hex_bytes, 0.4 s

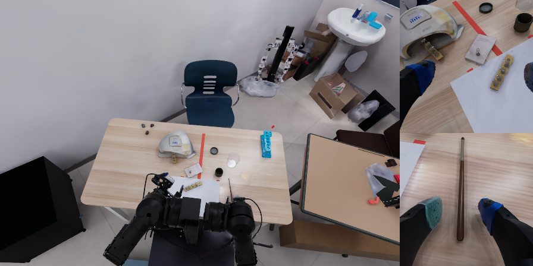R 220 1234 343, -8 51 86, 100 0 9, 37. L -98 1059 378, 48 44 76, 80 13 -58, 94. Camera 1254, 2 85 53, 100 -3 0

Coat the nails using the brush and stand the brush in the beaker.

79A8098338008008009C7800800800800800800000
